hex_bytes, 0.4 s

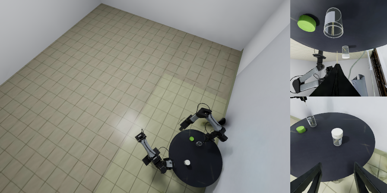R 279 1529 33, 89 46 4, 5 -1 -100, 60. L 639 1512 245, -55 73 -41, 57 -3 -82, 0. Camera 2056, 0 88 47, 100 0 0

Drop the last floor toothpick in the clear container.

80080080080080080062487B80287680480C809FFF
